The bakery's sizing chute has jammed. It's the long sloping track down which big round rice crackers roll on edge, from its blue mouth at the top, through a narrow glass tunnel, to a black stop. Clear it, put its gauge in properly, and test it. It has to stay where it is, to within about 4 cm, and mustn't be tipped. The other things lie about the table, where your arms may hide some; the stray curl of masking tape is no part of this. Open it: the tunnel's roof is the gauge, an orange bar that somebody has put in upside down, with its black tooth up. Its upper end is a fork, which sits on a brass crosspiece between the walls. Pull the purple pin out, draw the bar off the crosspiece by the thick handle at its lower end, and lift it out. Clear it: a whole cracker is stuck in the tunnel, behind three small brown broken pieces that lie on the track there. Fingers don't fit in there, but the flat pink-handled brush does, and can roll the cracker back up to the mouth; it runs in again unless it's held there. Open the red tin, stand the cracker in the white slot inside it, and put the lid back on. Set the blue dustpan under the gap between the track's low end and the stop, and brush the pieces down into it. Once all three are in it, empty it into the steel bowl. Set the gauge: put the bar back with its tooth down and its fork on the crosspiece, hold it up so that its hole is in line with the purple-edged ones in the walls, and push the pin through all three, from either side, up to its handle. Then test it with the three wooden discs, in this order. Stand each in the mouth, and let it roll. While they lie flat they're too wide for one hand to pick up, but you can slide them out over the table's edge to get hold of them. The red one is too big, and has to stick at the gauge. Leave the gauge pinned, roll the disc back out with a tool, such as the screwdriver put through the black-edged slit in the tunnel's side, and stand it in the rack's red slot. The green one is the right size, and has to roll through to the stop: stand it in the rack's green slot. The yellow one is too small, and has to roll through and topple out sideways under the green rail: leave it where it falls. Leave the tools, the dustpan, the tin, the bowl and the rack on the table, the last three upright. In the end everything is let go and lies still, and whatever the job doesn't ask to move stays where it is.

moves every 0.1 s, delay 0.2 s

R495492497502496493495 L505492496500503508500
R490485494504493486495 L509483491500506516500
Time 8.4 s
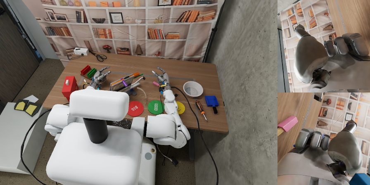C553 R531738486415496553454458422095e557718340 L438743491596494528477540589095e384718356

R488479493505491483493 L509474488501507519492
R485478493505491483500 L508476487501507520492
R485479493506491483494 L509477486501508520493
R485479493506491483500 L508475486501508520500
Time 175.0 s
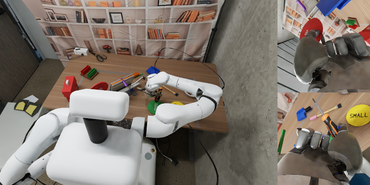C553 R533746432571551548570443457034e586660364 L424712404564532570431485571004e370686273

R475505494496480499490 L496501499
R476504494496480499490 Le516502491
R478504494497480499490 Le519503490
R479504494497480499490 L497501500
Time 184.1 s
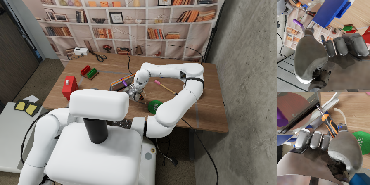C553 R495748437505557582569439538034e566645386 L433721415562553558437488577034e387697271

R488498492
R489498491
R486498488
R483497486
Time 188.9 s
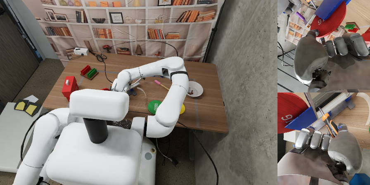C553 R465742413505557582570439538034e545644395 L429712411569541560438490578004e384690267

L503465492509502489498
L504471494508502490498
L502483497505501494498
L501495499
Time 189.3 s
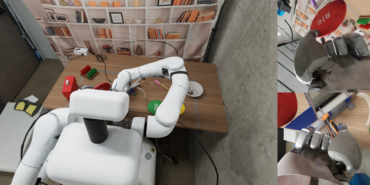C553 R465742413505557582570439538034e545644395 L430697407576521561440489579004e384689266

hold
hold
hold
hold
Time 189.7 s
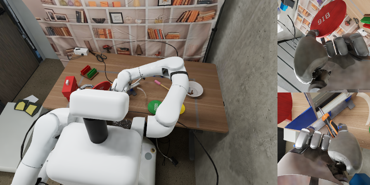C553 R465742413505557582570439538034e546644395 L430696407577519561440489579004e384690267

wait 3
R507503490 L493499513498499500498
R515505481 L486499526497497501498
R518506478 L483495533497496502498
R515505481 L484492534498497501498
R514504483 L483491534498497501498
R509503489 L489492522
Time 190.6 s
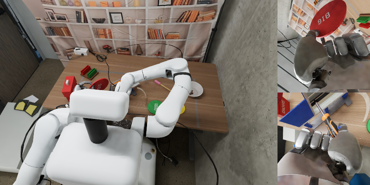C553 R471743407505557582570439538034e551645394 L425697418574524563436493577004e383696271

R511502492 L490493522500498501498
R516501494 L486498528498497501498
R521501492500501500490 L483497534497496501498
R514501494 L489494523
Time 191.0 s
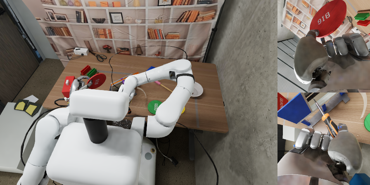C553 R476744403505557582570440538034e556646392 L419697428571528565434495575004e383703279

R513501502501502501490 L489493523500498501498
R516502509501504503490 L486499529498497501498
R520504509500506503490 L483500535497496502498
R513504503499504502490 L489496524
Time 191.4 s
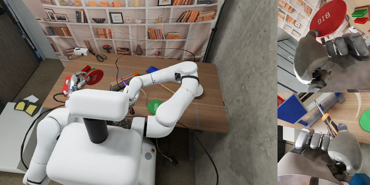C553 R482744405507556582573441535034e563646388 L414698439568532567431498572004e382710288

R515505509499505504490 L489496523499498501499
R521507517499508506490 L486503528497497501499
R528508522499511506490 L482503534497496501499
R517506512499507503490 L489498524
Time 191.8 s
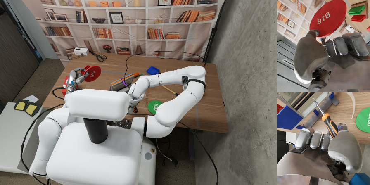C553 R490746410510557581578445529034e572648382 L409699449564536568428499569004e381715299

R518505514499507503490 L489498524499498501499
R522506518499509506490 L486504528498497501499
R530507525500512506490 L483505533497496501499
R518506515500508504490 L490501523
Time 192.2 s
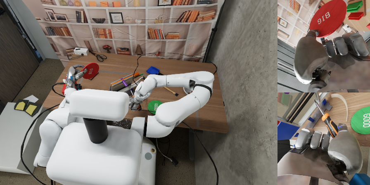C553 R498748417516559579585451520034e579650374 L403701459561539569425501566004e380719310

R518506515500507504490 L491500524499498501499
R522507519499509506490 L488505528497498501499
R530507525499512506490 L484508533496497501499
R519505516499508504490 L489501523
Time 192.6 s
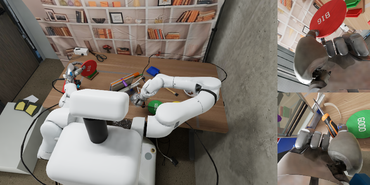C553 R507750425521560577590457510034e585652367 L398704469558543570422502563004e379721320

R519504517500508503490 L490502523499498501499
R522505521500510505490 L487507528497497501499
R530506527500512505490e506508487 L484509533496496501499
R520504518500508504490 L490502523
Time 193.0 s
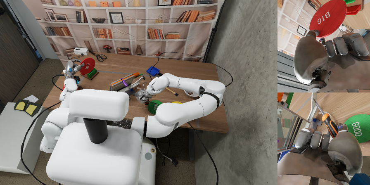C553 R515752432527562574593463498034e588653362 L393707479554546570420504560004e378721330

R519503518500508504490 L490503523499498501499
R522504522500510505490 L487509527497498501499
R530504528500512505490 L484511532496497501499
R520503518500508504490 L489504523498498501499
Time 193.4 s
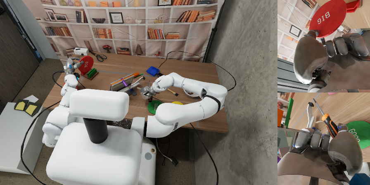C553 R523754440532564570594468487034e589655359 L388711489551550570418505557004e378720340

R520503518500509503490 L490505523498498501499
R523504522500511504490 L487510527498497501499
R529503528500512505490 L484513531497496501499
R519502518500508504490 L489506522498497501499
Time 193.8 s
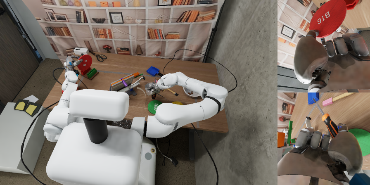C553 R532755448537567565593474474034e589656359 L383715499548553570416506553004e379718349

R518502518500509503490 L490506522498498501499
R520502521500511504490 L487511527498497501499
R528502528501513504490 L484515531497497501499
R519501518500508503490 L491506520
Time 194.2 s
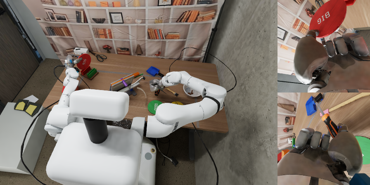C553 R540756456542569559590479462034e589657360 L378721508544557569414507550004e380716358

R517501517500509503490 L492503517499498500499
R520501522500512504490 L491507519498498500499
R525501525501513503490 L491509519498498500499
R527500526500514504490 L496502512
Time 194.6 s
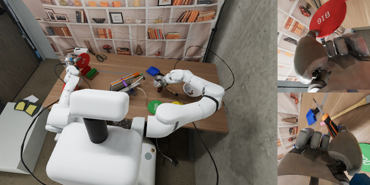C553 R548756464546572552584483449034e587658362 L373725516542559569412508547004e382713365

R526501526500516505490 L499499505
R522499521501512503490
R522500520501514503490
R522501523500518505490
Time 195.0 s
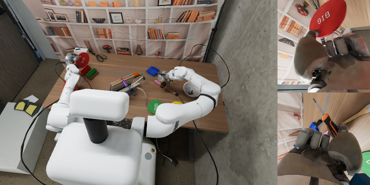C553 R557756474551575543574488434034e584660366 L372725519541559569412508546004e383711369

R523500524501520505490
R524500522501520505490
R520502517501519505490
R518502516501519506490
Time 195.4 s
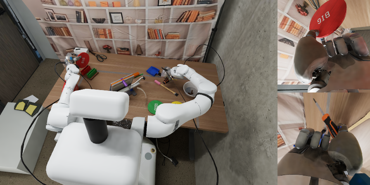C553 R564757482554579530555493417034e582663370 L372725519542559569412508546004e383711369

R517503513501519507490
R515503511501518507490
R510502506500511504490
R507503505500510504490
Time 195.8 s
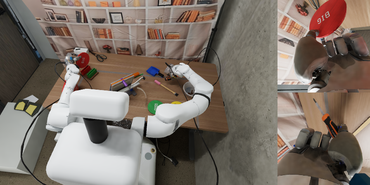C553 R571758487552584516532499405034e579666372 L372726519542559569412508546004e383711369

R507504506500512505490
R508504505500511504490
R506502503500507502490
R505502503500507503490
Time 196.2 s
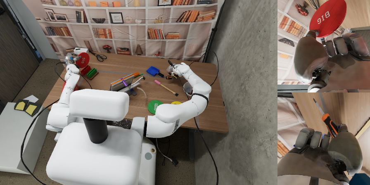C553 R573759489549587509518500402034e578668373 L372726519542559569412508546004e383711369

R504503504500508504490
R506504504500509504490
R507504503500509504490
R505502502500506502490
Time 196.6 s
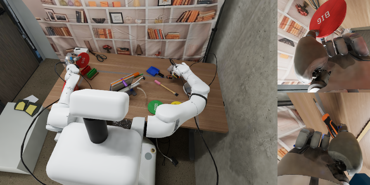C553 R575760491545589503507500400034e576669374 L372726519542559569412508546004e383711369

R503501501
hold
hold
hold
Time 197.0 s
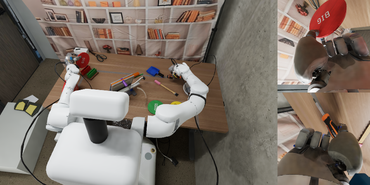C553 R576761491544590501502500400034e575671374 L372726519542559569412508546004e383711370

R499509499 L502501502495499504499
R499519498 L503503504491498508499
R500525497 L507498507491499509499
R502526496 L506495508491499509499
R503521497 L504497507491499509499
R502517497 L505497508491499509499
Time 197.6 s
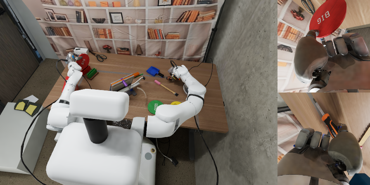C553 R575768491543590502502501400034e573673375 L374728520532573561410504543004e383707375

R501509499 L504498508491499509499
R501503499 L505497508491499509499
R500500499500500499537 L502495506495499506499
R500500499500500499537 L501494504
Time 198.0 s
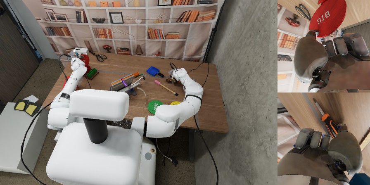C553 R576772490543590501502500400034e571676376 L375730522521584550409499541004e385702382

R500501499500500499531 L499497501
R502501499500500499506
R502501499
R502502498
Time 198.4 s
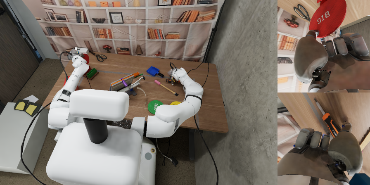C553 R575772491544590502502501400066e572675376 L376728523520585549409498541004e385699385

R502502498
R499490498
R497479498
R490468503502500501500
R483465506503501502500
R479474505504503501500
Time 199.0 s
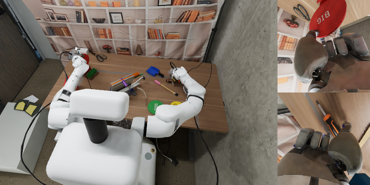C553 R575766490544590501501501400066e574673374 L375728523520585549409498541004e385699385

R478482505505505501500
R477487504506505501500
R478490503505505501500
R477490502505506502506
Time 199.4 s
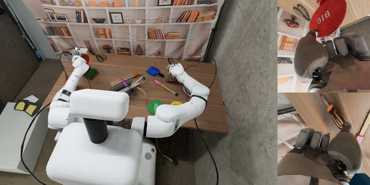C553 R567757492543590505494508400066e577672372 L375728523520585549409498541004e385699385

R476489503506507502506
R474489503506507502505
R473489503506506503500
R470486503508508505505
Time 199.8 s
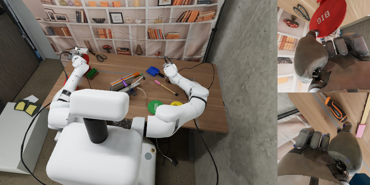C553 R559752494542591508483516403071e576674372 L375728523520585549409498541004e385699385

R468484503509511507505
R473490501506508506500
R476490499506508509505
R477488497508511512505
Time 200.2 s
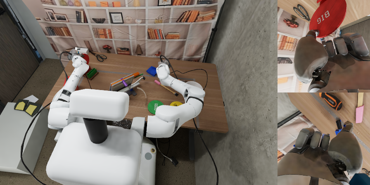C553 R548746495536593513470524408076e573678373 L375728523520585549409498541004e385699385

R473488494508510515507
R474491489507509516505
R483494483506508517507
R484498479505506519505
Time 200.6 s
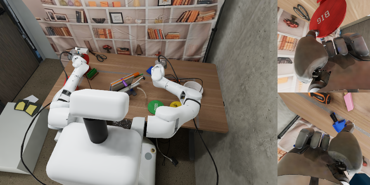C553 R540741493520596518452526416083e571683371 L375728523520585549409498541004e385699385

R490503471502504519507
R494505466501503518506
R497503475501502512500
R497505474500500509500
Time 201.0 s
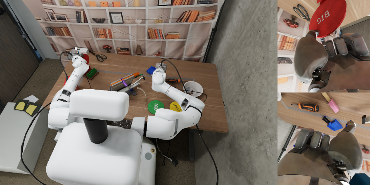C553 R535743482496598521441514421091e575690362 L375728523520585549409498541004e385699385

R498507469499498510500
R500511464498497510500
R499506476499498506500
R499506477498497505500
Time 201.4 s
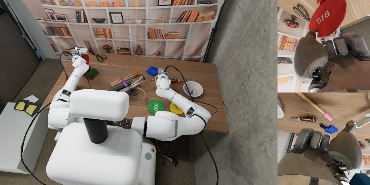C553 R535746470482597519440504420091e580692350 L375728523520585549409498541004e385699385

R498509471497496505500
R501513465497496505500e512495467
R498508476498496504500e507498477
R499509476497496502500 Le504503499
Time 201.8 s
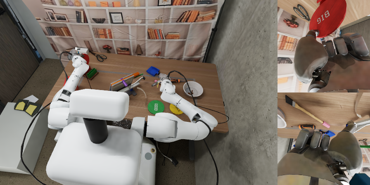C553 R535750460474596514444497417091e585691340 L375728523520585549409498541004e386700385

R500510471497495502500 Le505503499
R499513464496494502500 L502502500
R499509475497496501500 L502503500
R498508476497496501500
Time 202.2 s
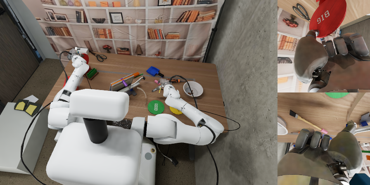C553 R535754448470595508449491414091e589687331 L375728523519585549409497540004e386700385

R497510473497494501500
R499511472497494500500
R498509477497496500500e502495485
R498505486498497500500e499503488
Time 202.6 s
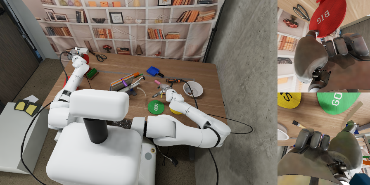C553 R535758439469595502455487412091e592682325 L375728523519585549409497541004e386700385

R498504488
R500504489499498500500
R499505489498497500500
R498503491e498505491
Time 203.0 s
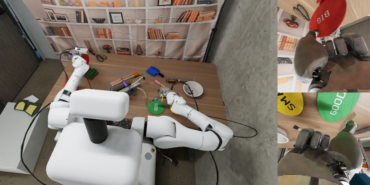C553 R535760433469595499458485411091e592681321 L375729523520585549409498541004e387700385

R499503492e497509489
R499504491499499500500
R500503492499498500500
R499503492
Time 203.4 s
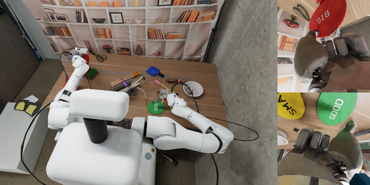C553 R535761430469595497459484410091e592681318 L375729523520585549409498541004e387700385

R500502495e497508493
R499501498e496510494
hold
hold
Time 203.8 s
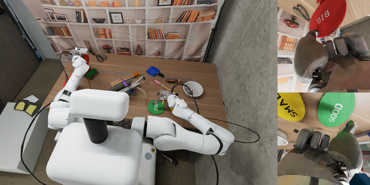C553 R534762428469595496461483409091e592682316 L375729523520585549409498541004e387700385

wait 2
R500509499 L500505498501501501499
R500518498499499500500 L500510497502501503499
R500525496 L500522496
R500525497e491520495 L500529497
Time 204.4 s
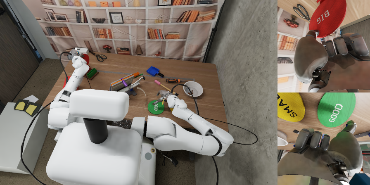C553 R534765428469595496461483409091e591684316 L375730523518584551409495541004e387702384

R500519498e491518494 L500528498
R499515497 L500523498
R501510499 L501512499
R499509499 L501505499
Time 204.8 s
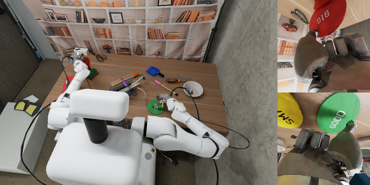C553 R535772428470595495461483409091e588690314 L375739523517584551409494541004e388704382

R499504500 L501500500500500500527
L501500501500500500527
L501500500500500500518
hold
